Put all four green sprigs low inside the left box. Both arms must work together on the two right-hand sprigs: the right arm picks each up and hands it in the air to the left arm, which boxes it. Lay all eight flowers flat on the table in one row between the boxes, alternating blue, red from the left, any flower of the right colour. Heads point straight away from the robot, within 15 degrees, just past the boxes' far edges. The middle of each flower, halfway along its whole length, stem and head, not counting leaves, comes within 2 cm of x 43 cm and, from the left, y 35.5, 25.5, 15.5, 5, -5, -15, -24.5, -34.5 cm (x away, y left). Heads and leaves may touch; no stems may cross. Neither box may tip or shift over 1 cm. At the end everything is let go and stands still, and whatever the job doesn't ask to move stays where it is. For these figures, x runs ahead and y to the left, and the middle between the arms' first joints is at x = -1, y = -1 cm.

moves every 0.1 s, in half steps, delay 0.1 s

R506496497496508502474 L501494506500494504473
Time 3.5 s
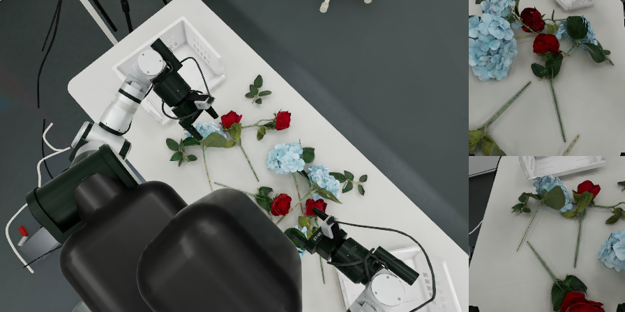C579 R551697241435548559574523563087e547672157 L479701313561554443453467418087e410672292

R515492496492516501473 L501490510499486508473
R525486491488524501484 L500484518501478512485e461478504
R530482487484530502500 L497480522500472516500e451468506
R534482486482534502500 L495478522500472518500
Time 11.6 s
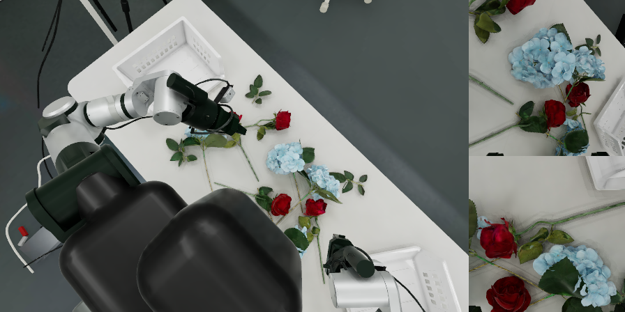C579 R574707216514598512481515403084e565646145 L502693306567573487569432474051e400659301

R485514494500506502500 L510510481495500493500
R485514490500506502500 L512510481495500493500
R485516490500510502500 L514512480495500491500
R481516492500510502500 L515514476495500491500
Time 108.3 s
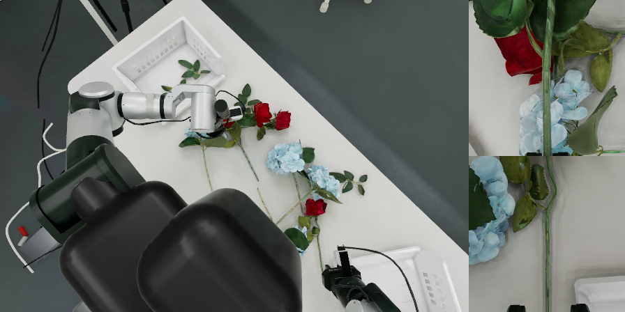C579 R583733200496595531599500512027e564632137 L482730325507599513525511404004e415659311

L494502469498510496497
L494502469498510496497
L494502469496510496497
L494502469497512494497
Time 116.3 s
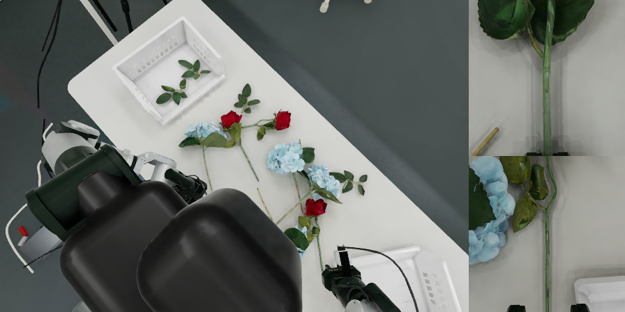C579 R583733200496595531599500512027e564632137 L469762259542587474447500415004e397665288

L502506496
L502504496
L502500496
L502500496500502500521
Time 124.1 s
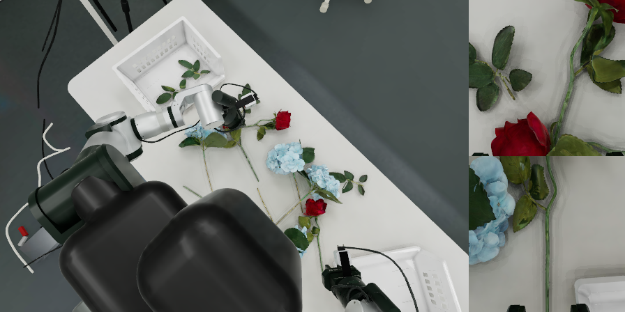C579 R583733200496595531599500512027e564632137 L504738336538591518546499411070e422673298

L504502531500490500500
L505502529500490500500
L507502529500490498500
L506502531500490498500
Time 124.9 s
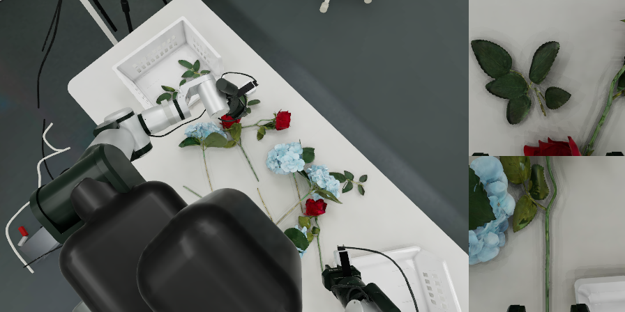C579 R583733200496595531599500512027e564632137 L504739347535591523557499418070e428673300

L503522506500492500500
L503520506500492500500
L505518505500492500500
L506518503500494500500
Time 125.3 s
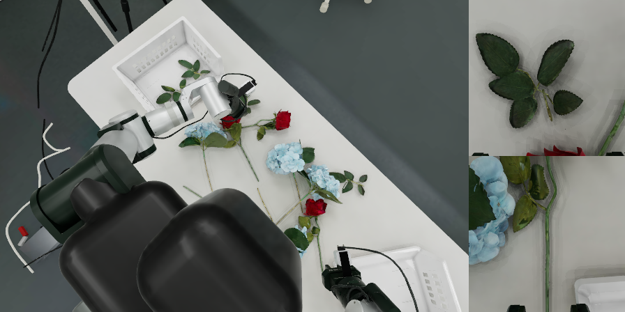C579 R583733200496595531599500512027e564632137 L504744348533591525562499421070e431674299

L506516503500494500500
L504514502
L506510503500496498500
L504510502
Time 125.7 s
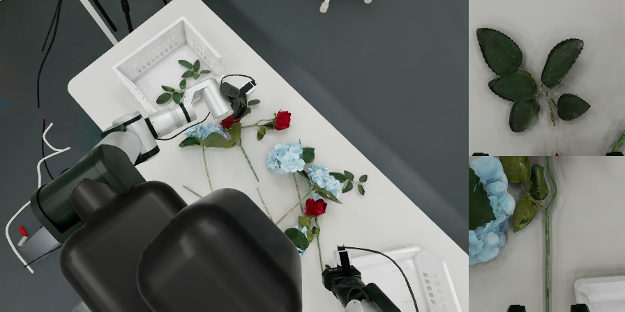C579 R583733200496595531599500512027e564632137 L504747349532591526565499424070e433675299

L504510502500496500500
L504508500
L506508499
L504508500500498500500
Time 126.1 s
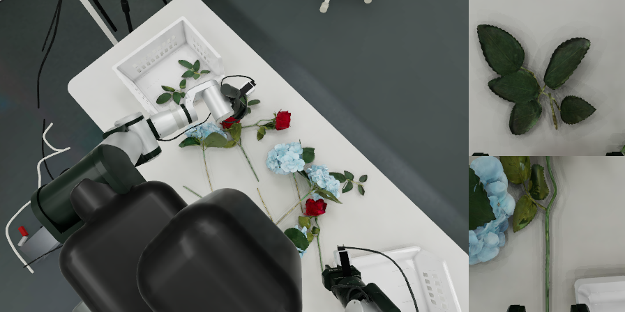C579 R583733200496595531599500512027e564632137 L504749350531591527566499425070e434675298

L504508498
L504506498500498498500
L504506498
L502506498500496500500
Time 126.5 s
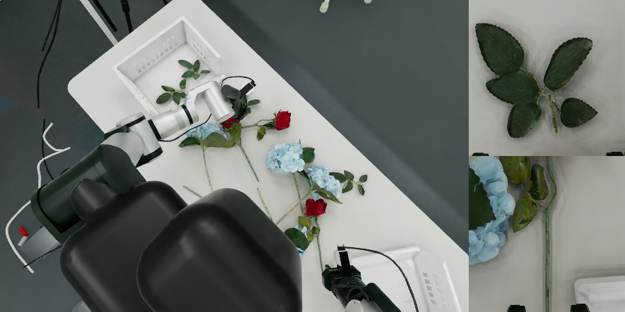C579 R583733200496595531599500512027e564632137 L504750350531591527567499426070e435676298

L502506498
L502506498
L502506500
L504506500
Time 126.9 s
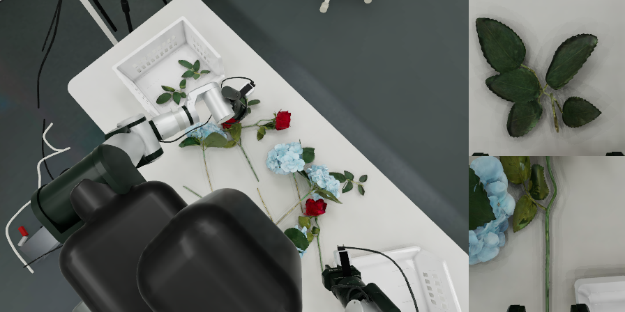C579 R583733200496595531599500512027e564632137 L504751350530591528569500427070e435676297

L506506499500498500500
L506504499
L504504498
L502504498
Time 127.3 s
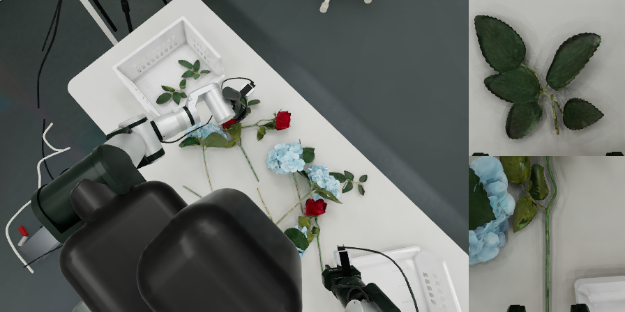C579 R583733200496595531599500512027e564632137 L504752350529591528569500428070e436676297

L504502498
L504502498
L504500498
L504500498
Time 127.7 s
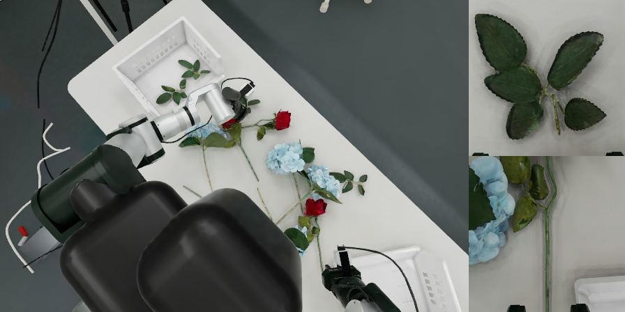C579 R583733200496595531599500512027e564632137 L504753350529591528569500428070e436676297

L504500498
L504498498
hold
hold
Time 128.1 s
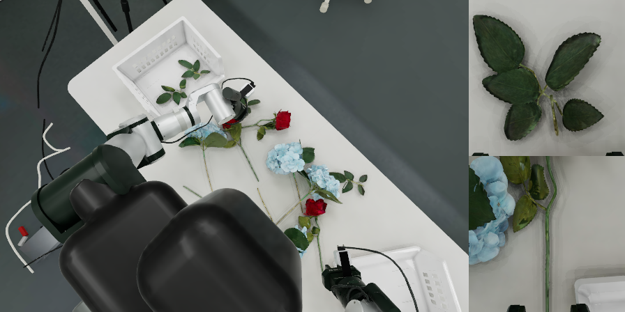C579 R583733200496595531599500512027e564632137 L504753350530591528569500428070e437676297

hold
L512502499500494500477
L522504499500490500477
L527506497498490500487
L512504499
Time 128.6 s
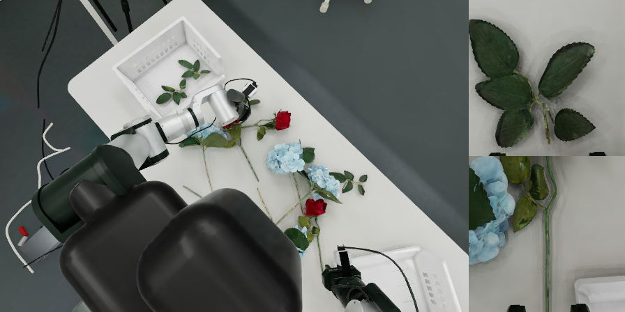C579 R583733200496595531599500512027e564632137 L508753349528591529573499432047e440676296

L510506503
L509510505500496500500
L514510504500494500500
L514510502
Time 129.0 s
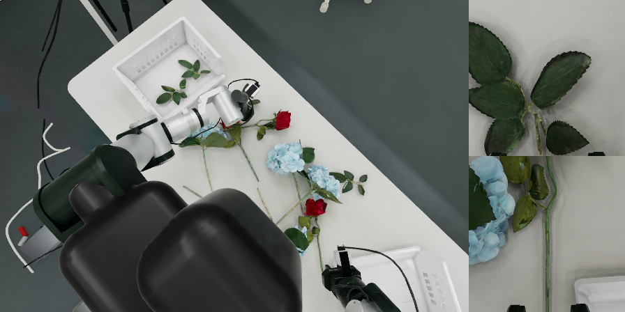C579 R583733200496595531599500512027e564632137 L510755350528591530574499433047e444676296

L510508503
L506508503
L504510502
L504510502500498500500
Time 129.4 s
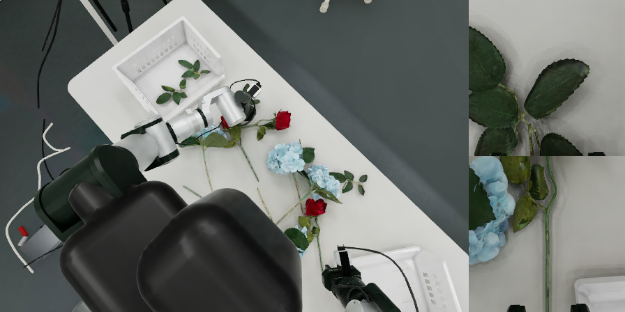C579 R583733200496595531599500512027e564632137 L512757350527592530575499434047e447676297

L504508504
L504508504
L504506504
L502506502
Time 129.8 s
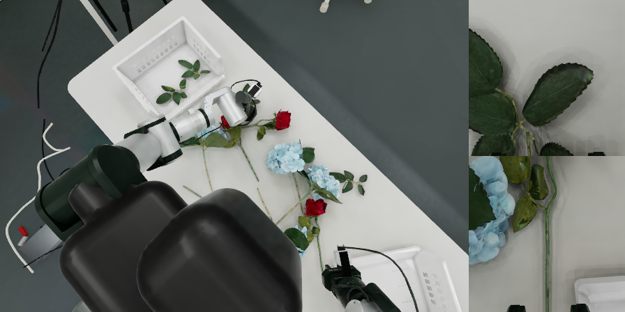C579 R583733200496595531599500512027e564632137 L512759351527591530576499435047e449675297

L502504500
L502504500
L502504502
L502506502
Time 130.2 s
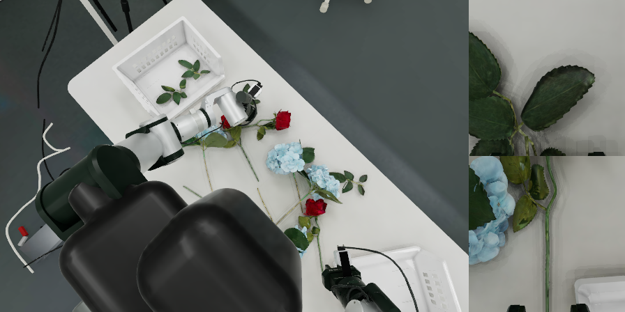C579 R583733200496595531599500512027e564632137 L513759351527591530576499435047e450675297

L502506500
L502506500
L502506502
L502506502
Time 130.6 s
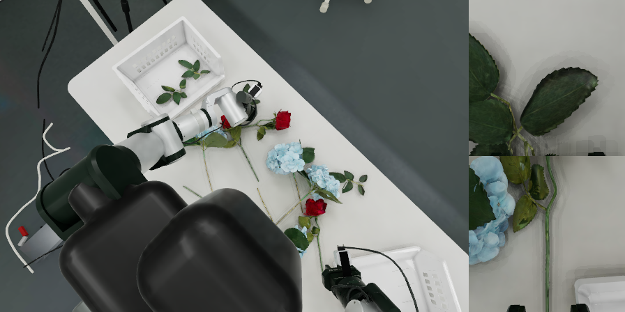C579 R583733200496595531599500512027e564632137 L513761352527591530576499435047e452675297

L502504500
L502506500
L502506502
L502504500
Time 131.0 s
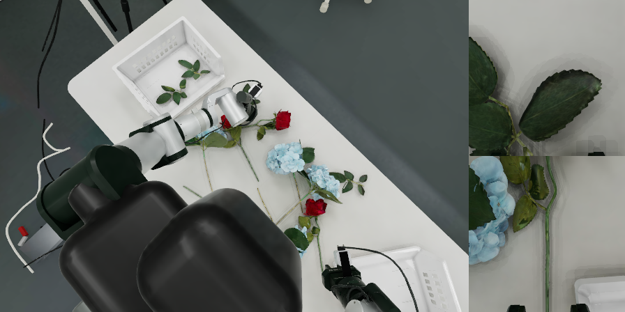C579 R583733200496595531599500512027e564632137 L513762352527591530576499435047e453674297

hold
hold
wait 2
L500502500
hold
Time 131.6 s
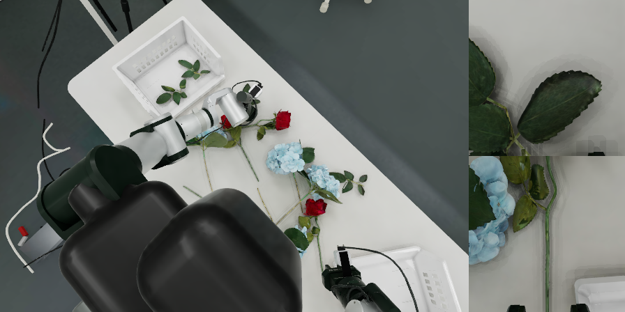C579 R583733200496595531599500512027e564632137 L513762352527591530576499435047e454674297

L500504500
L500504500
L500504500
L500504500
